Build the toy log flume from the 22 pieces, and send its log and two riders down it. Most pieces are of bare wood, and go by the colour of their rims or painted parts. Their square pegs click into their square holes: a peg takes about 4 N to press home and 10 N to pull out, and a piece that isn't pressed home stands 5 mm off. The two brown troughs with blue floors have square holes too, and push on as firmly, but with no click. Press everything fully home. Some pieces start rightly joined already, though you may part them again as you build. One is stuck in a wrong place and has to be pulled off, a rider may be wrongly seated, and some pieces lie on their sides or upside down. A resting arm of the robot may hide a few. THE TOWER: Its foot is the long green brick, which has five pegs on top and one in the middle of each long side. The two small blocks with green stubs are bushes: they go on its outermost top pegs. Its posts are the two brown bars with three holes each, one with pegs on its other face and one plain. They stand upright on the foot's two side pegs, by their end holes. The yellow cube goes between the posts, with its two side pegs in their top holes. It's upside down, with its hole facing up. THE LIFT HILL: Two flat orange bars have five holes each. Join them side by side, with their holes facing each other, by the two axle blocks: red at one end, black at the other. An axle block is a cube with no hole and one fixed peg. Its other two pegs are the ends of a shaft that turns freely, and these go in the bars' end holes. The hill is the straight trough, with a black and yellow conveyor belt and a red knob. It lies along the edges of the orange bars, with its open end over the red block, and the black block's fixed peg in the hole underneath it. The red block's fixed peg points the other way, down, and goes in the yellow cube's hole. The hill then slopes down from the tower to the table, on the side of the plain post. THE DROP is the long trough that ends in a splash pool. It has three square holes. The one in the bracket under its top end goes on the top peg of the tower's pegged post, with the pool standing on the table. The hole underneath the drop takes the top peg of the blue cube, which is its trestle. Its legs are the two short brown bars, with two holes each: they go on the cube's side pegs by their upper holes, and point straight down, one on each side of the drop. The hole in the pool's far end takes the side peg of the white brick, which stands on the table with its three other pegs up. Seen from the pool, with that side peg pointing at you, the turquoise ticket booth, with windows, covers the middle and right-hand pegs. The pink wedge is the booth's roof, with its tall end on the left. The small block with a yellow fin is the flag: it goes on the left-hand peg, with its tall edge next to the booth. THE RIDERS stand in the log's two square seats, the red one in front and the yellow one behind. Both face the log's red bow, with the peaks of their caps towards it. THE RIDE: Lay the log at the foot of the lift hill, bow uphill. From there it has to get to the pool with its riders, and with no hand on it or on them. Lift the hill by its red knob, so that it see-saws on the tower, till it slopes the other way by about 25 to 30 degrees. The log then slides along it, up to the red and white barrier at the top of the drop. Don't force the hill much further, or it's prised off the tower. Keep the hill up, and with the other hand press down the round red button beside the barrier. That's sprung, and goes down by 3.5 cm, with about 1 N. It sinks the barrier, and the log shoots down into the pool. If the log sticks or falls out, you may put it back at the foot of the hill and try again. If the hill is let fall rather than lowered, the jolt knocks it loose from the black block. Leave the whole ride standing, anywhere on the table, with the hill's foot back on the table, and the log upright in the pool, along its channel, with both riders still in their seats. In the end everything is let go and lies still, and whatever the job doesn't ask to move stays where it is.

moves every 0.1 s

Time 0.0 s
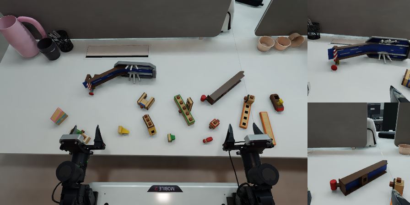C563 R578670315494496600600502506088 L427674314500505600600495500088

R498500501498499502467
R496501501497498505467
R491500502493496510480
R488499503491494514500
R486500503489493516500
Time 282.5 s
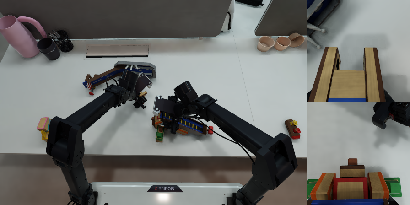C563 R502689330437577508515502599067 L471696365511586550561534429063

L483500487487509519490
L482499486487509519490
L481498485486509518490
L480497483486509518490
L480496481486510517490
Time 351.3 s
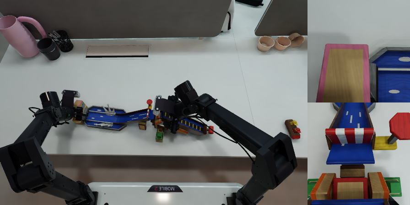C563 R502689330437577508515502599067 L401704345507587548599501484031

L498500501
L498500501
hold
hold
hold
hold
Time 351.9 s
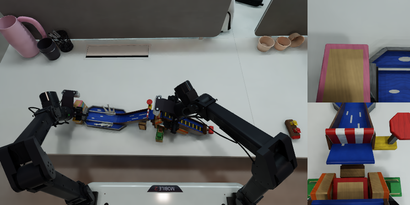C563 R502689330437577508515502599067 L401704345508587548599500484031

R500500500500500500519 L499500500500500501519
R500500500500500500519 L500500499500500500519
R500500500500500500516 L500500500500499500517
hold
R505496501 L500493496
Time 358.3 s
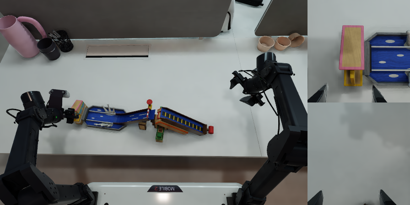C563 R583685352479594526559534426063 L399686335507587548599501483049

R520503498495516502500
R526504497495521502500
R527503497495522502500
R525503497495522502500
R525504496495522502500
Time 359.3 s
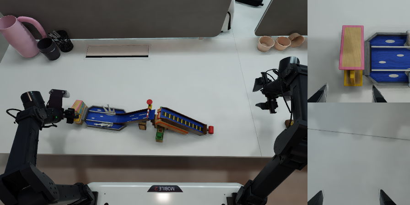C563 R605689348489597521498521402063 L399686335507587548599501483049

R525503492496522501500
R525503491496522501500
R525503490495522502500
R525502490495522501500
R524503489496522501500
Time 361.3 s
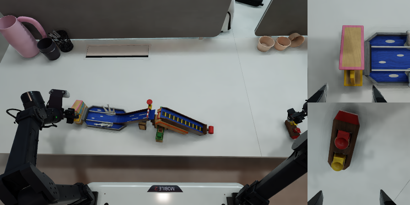C563 R644695328501600503404502471063 L399686335507587548599501483049

R510502490498511500500
R510503490498511500500
R509503490498511500500
R509504490498510500500
R509505490498510500500
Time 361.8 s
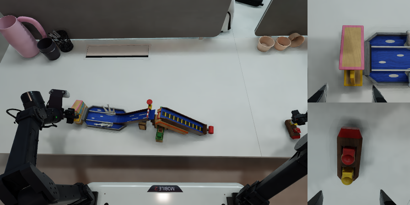C563 R648696324501600501401501487063 L399686335507587548599501483049

R507508491498508500500
R506508494498506499500
R504507496498504499500
R503507497
R502507498
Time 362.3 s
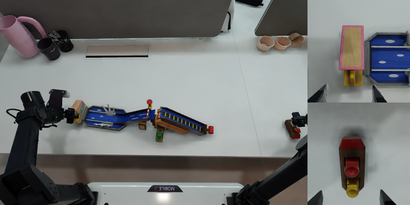C563 R649699322501600499400501494063 L399686335507587548599501483049

R501507498
R501506498
R501505498
R501502499
R501501498
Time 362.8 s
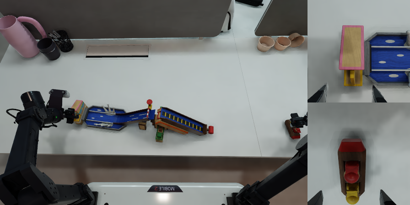C563 R649701322501600499400501494063 L399686335507587548599501483049

R501500498
R501500498
hold
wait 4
R500502500
R500504501
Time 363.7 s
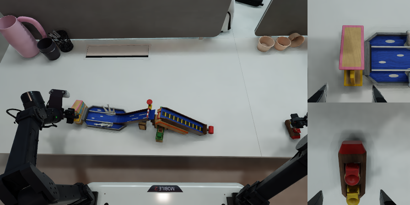C563 R650702322501600498400501494063 L399686335507587548599501483049

R501507501
R501511501501501500500
R500513501
R500513501
R501512502
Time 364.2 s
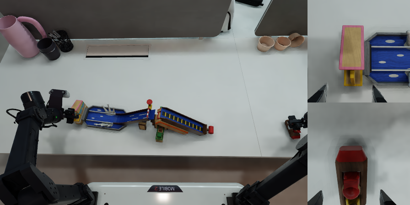C563 R650706321502600498400502495063 L399686335507587548599501483049

R501512502
R500509502
R500507502
R500507502
R500509502
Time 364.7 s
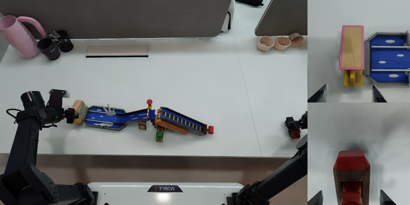C563 R650710322502600499400502495063 L399686335507587548599501483049

R500506501
R500505502
R499506502
R499505501
R499503501
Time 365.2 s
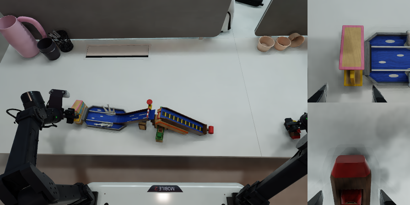C563 R650712321502600499400502495063 L399686335507587548599501483049

R500501502501500500460
R500501502501500500460
R499500502500500500460
R499500501500500500463
R499500501500500500463
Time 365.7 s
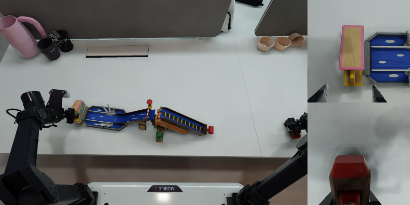C563 R650712322502600499400502496038 L399686335507587548599501483049

R500500501500500500463
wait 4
R500494500
R501488500
R497479502501495500490
R493473503501491500490
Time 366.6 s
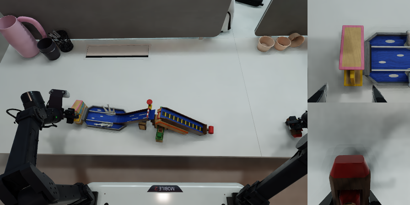C563 R650709323502600499400502493038 L399686335507587548599501483049

R487475507502484501490
R483481509503479501490
R481489509503477501490
R481491509503477501490
R482493509503477501490
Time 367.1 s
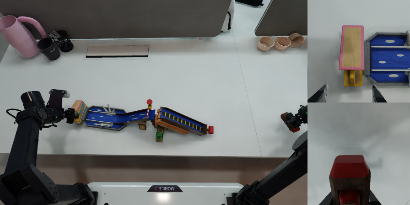C563 R642703327499600503407501463038 L399686335507587548599501483049

R482494508503476501490
R482494508504476500490
R482494508504476500490
R482494509505476500490
R482495509505476500490
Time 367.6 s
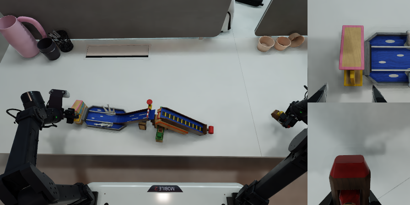C563 R633701330496600507426501433038 L399686335507587548599501483049

R482495508505476500490
R482495508505476499490
R482494508505477499490
R483494508506477499490
R482495508506476500490
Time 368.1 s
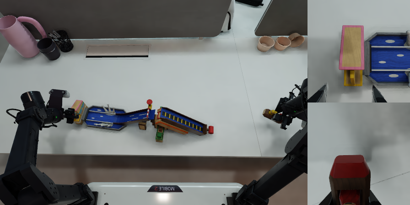C563 R625701332492599510454506412038 L399686335507587548599501483049

R482495507506476499490
R482495507506476499490
R482494507506477499490
R481494507506477499490
R481494505506477499490
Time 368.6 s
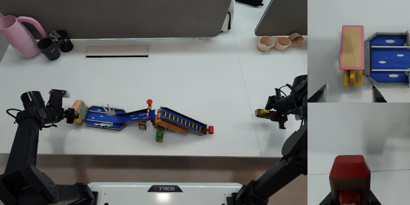C563 R617700334488598513487512402038 L399686335507587548599501483049

R481494505507476500490
R481495505507476500490
R481495505507476499490
R481495505508477499490
R481494505508477499490
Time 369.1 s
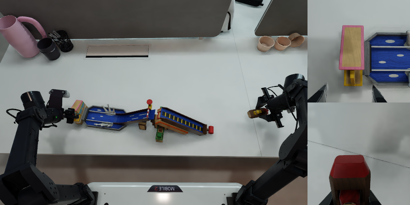C563 R608699335483597516521519404038 L399686335507587548599501483049

R481494505508477500490
R481494504508476500490
R480494503508476500490
R480494503508477499490
R480495503509477499490
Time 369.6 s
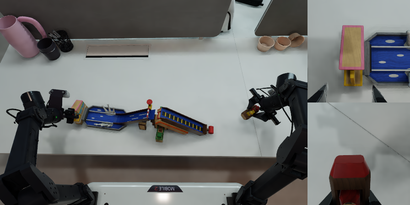C563 R600698336477596517553527419038 L399686335507587548599501483049

R481495503509477500490
R481494503509477500490
R480494502509477500490
R479494501510476500490
R480494501510476500490
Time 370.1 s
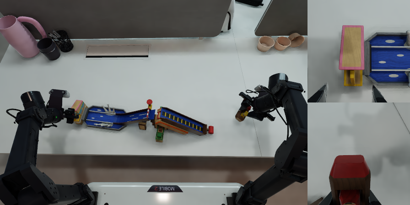C563 R591697336472594518576534445038 L399686335507587548599501483049

R480494501510477500490
R480494501510477500490
R480494500510477500490
R480494500510477501490
R479494500510477501490
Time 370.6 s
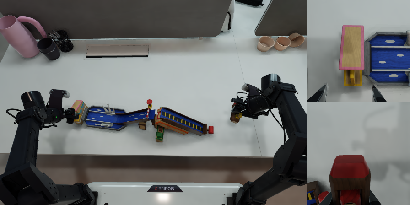C563 R583696335466592518590537478038 L399686335507587548599501483049

R479494499511477501490
R479494499511477501490
R480494499511478501490
R480494498511478501490
R480494497511477501490
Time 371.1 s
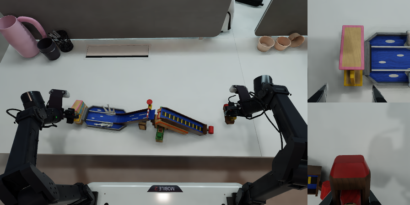C563 R575695333461590517592538513038 L399686335507587548599501483049

R479494498511477502490
R479494497512477502490
R480494497512478502490
R480493496512478502490
R480494496512478502490
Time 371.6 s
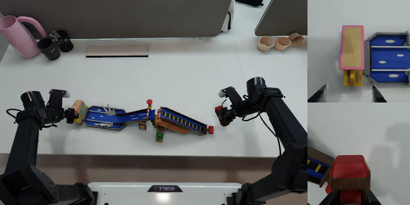C563 R567695331455588515581534548038 L399686335507587548599501483049

R480494495512477502490
R480493495512477503490
R480493494512478503490
R480494494512478503490
R480494494512479503490
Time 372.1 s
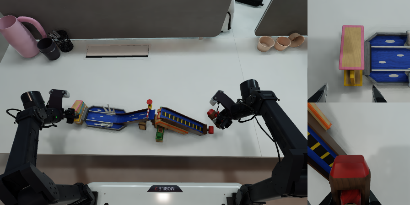C563 R560694328450586511560525576038 L399686335507587548599501483049

R481494494512480503490
R482494495511481503490
R484495495511483504490
R484495495510484504490
R484495496510485504490
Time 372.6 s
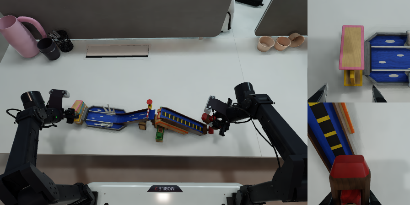C563 R554693325447584509538515591038 L399686335507587548599501483049

R484496496509485504490
R485497496509486504490
R484498496509487504490
R484499496508487504490
R485500498506491504490
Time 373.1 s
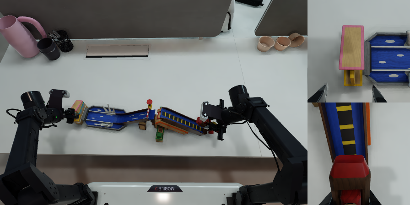C563 R548694323444583507520506598038 L399686335507587548599501483049

R488501500505494504490
R490501501503496503490
R491501502503497503490
R491503501502498503490
R492503501501499503490
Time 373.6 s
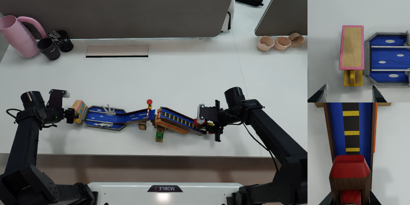C563 R545696323443582507516503599038 L399686335507587548599501483049

R493502502501500503490
R494501502501500503490
R495500501
R496498501
R496497501
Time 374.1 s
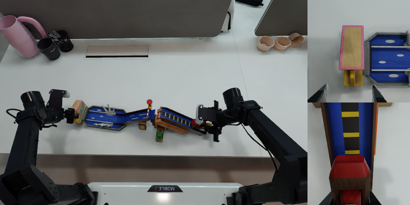C563 R544698323443582507516503599038 L399686335507587548599501483049

R497497501
R497498500
R497498500
R498498500
R499498500
hold
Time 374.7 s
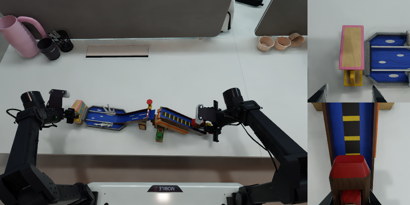C563 R544697323441581507515503599038 L399686335507587548599501483049

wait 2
R499500501
R499502501
R498504502501501500490
R496506501
R496505501501501500490
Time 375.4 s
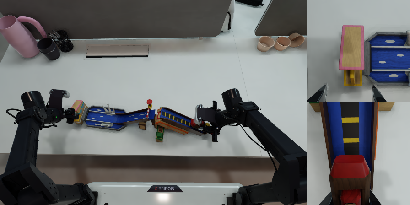C563 R542698324441580508516502599038 L399686335507587548599501483049

R497505502
R497506501
R498505501
R499505501
R500504501
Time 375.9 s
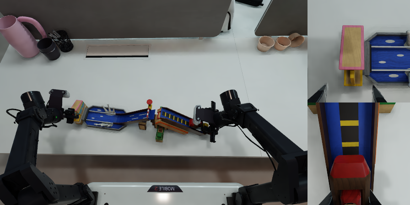C563 R541699324440580509516501599038 L399686335507587548599501483049

R500504500
R501503500
R501503500
R501503500
R501503500
R502502500
R501502501
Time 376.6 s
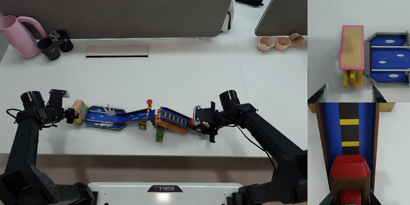C563 R541700324441580509516501599038 L399686335507587548599501483049

R501501501
hold
hold
hold
R500499500500500500514
R500498500500500500506
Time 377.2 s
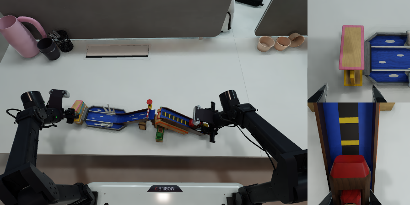C563 R541700324441580509516501599042 L399686335507587548599501483049

R500498500500500500517
R500500499500500500511
R500500498500500500507
hold
hold
